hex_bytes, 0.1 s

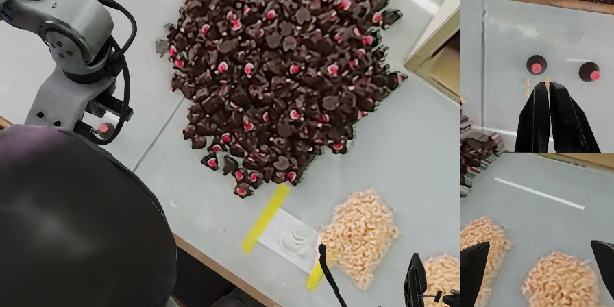R 246 607 -33, 15 60 79, 97 5 -23, 82. L -163 649 159, -13 96 -23, -89 0 46, 3. Camera 693, 0 99 16, 100 0 0

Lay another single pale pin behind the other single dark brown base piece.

8008008008008008000007EB83480B7F9806808FFF
